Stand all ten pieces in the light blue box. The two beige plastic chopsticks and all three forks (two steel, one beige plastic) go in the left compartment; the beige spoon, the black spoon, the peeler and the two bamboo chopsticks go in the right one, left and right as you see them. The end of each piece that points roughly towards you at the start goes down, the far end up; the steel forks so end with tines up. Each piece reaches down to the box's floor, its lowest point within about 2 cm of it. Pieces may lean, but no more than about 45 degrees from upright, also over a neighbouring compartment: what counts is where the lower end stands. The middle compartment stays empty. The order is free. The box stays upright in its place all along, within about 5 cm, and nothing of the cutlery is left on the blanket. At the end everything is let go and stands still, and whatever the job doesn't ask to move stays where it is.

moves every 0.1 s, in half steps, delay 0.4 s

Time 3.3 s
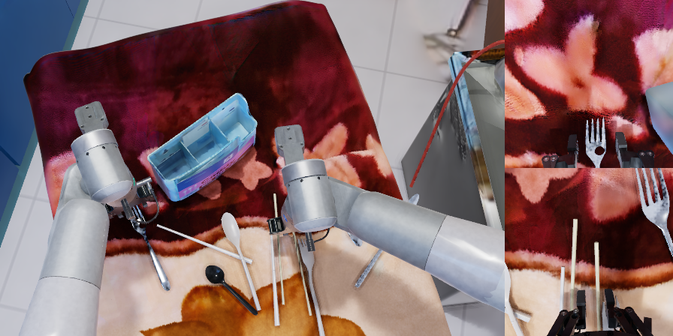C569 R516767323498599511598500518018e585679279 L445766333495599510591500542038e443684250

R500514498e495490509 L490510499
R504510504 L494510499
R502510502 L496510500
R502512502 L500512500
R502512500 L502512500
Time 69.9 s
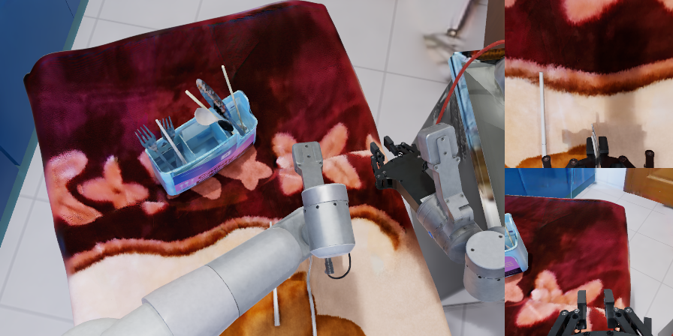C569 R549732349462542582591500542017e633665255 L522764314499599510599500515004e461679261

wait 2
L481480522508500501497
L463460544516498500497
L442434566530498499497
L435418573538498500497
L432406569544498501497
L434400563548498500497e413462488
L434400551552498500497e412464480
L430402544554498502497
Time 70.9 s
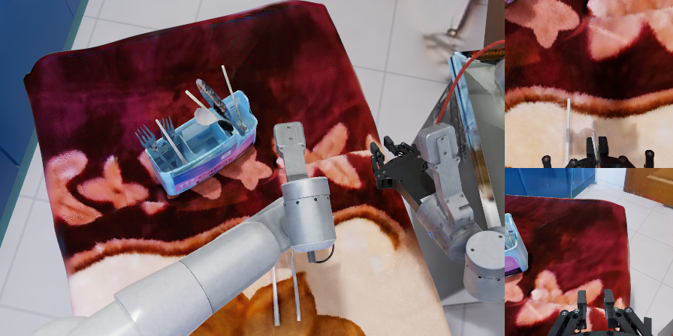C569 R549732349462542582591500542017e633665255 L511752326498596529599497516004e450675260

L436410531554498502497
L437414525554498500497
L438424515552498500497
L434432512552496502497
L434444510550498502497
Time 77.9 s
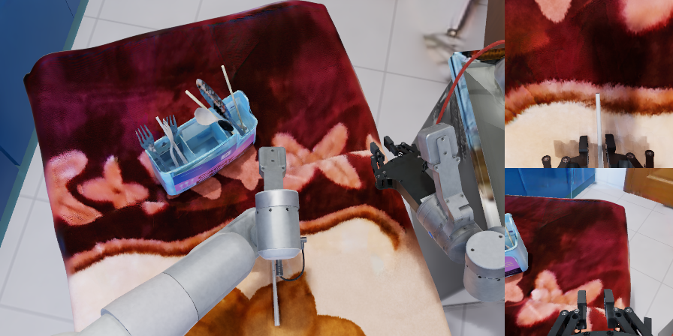C569 R549732349462542582591500542017e633665255 L507772315499599511600500506016e452680258

L498508498500500502490
L500506496
L500504496
L500486496
L500468496
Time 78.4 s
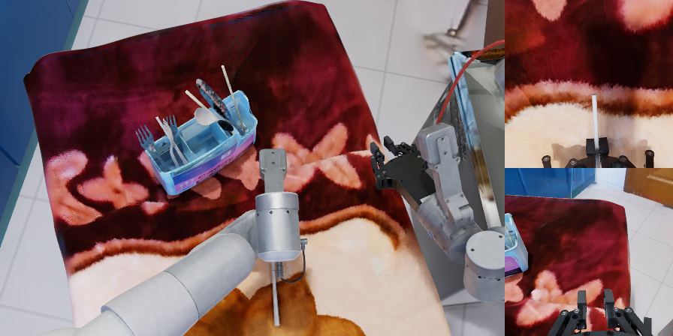C569 R549732349462542582591500542017e633665255 L507773315500599511600500505004e452679259

L502454502
L502450504
L502468504
L502488504
hold
hold
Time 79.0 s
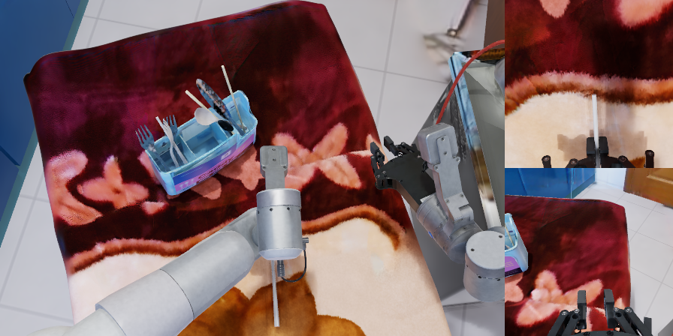C569 R549732349462542582591500542017e633665255 L507767314499599510600501505004e450678259

L483476524510500499497
L466454548520498498497
L448424570534498498497
L443408576547498497497
L440398569555498496497
L443400558557498497497
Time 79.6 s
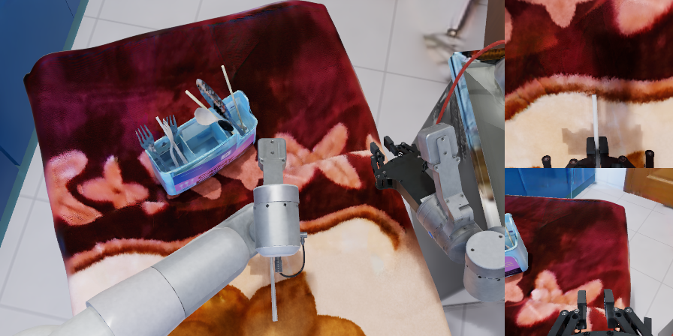C569 R549732349462542582591500542017e633665255 L504762318499599515600500505004e446676258

L444404546557498497497
L447410536555500496497
L447422524555500498497
L447430520555498498497
L446442516553498498497
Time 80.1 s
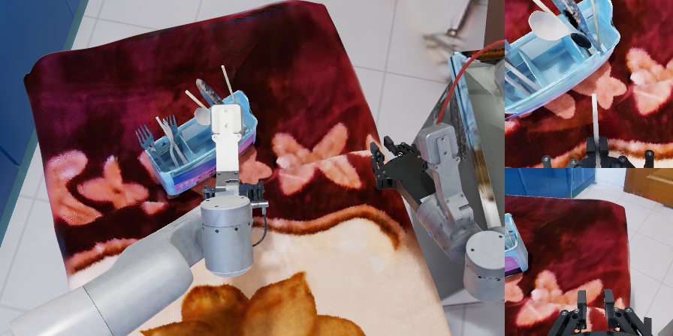C569 R549732349462542582591500542017e633665255 L490737336500581558600495507004e427670252

L444446518553498498497e472516442
L441460519549498498497e483522452
L439472523545498497497
L440496531536498498497
L444518534528498499497
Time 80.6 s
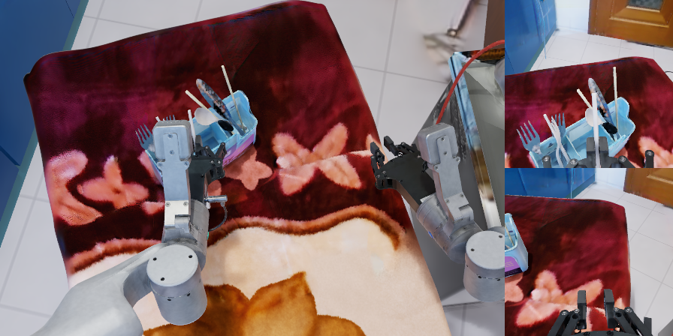C569 R549732349462542582591500542017e633665255 L474713346501536593599490503004e415669239

L467552522514498502497
L489574511
L506590499
L509596495e543552495
L511598491e547554491
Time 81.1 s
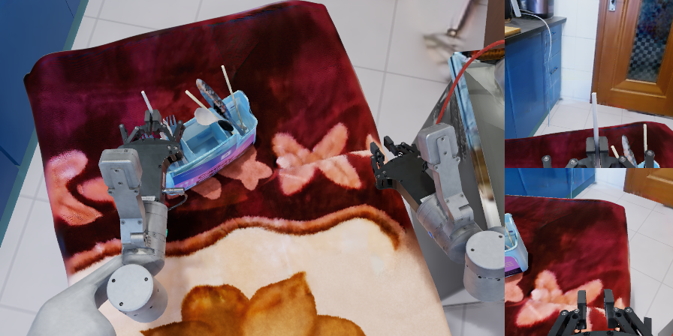C569 R549732349462542582591500542017e633665255 L461711353499506600599487501004e415674233

L505596491
L505574493
L505556495
L506530497498502500515
L506514497498502500515
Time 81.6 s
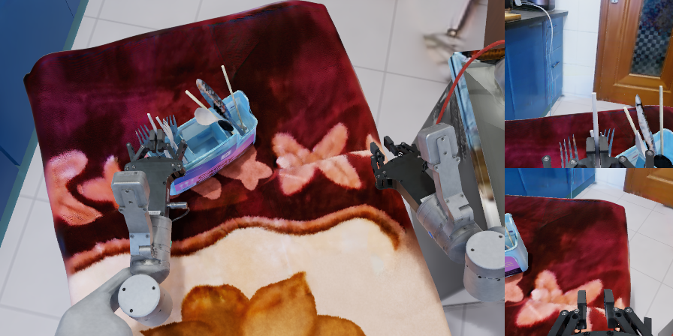C569 R549732349462542582591500542017e633665255 L461731353499505600599488501004e424684234

L504504498500500500512
L504504498
L506504499
L504504498
hold
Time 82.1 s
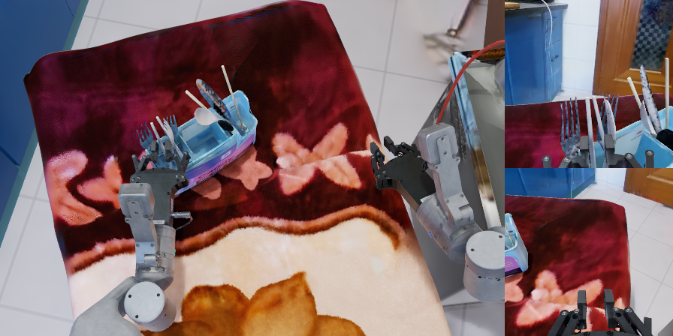C569 R549732349462542582591500542017e633665255 L461740353499506600599488501016e429688234

hold
hold
hold
hold
L492490469
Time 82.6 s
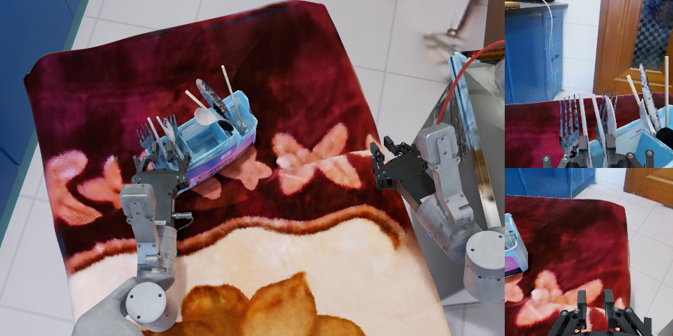C569 R549732349462542582591500542017e633665255 L462741353499506600599488502017e428688233

L483478438
L470474412
L471470404
L475478423
L482484444e467484452
L491492471e485494470
L491500491
L494498501
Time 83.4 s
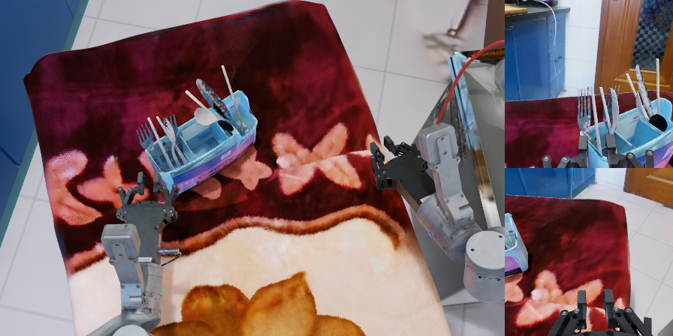C569 R549732349462542582591500542017e633665255 L457735335499506600599488501017e418684224

L496496502
L496496502
L496498502
L496498502
hold
hold
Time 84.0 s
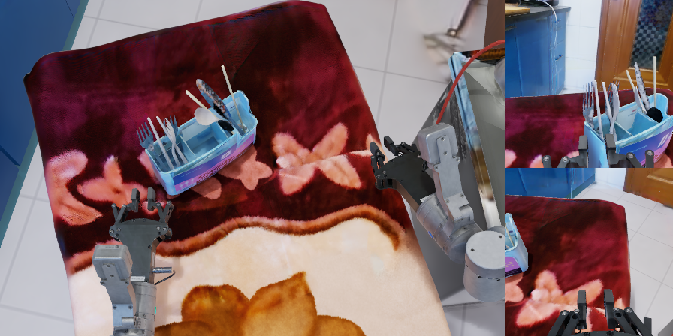C569 R549732349462542582591500542017e633665255 L456733330500506600599487501017e414682218

hold
hold
hold
hold
hold
hold
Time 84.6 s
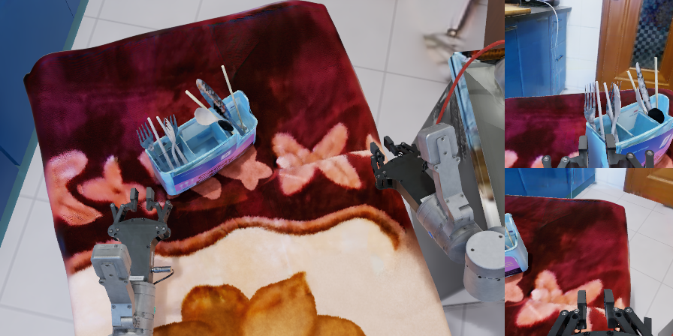C569 R549732349462542582591500542017e633665255 L456733330499506600599488501017e414682218

hold
hold
hold
hold
hold
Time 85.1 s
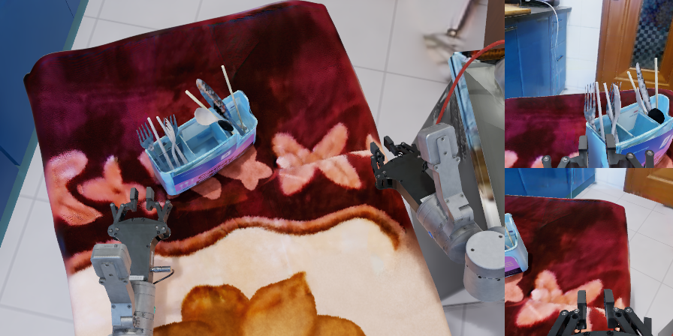C569 R549732349462542582591500542017e633665255 L456733330499506600599488501017e414682218

hold
hold
hold
hold
hold
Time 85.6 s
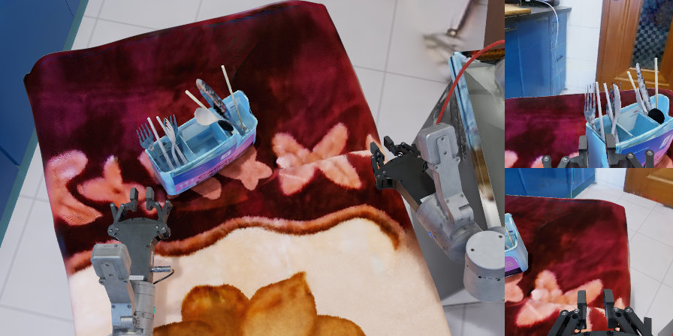C569 R549732349462542582591500542017e633665255 L456733330499506600599488501017e414682218

done
